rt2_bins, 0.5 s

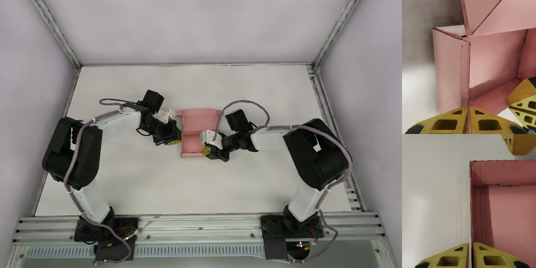R 262 -23 40, -2 80 -60, 100 1 -1, 1. L 306 72 58, -1 -62 -79, 4 -79 62, 0. Camera -112 -5 852, 49 -1 -87, -2 -100 0

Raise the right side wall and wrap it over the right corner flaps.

0 128 128 128 128 128 128 255 128 128 128 129 128 127 255
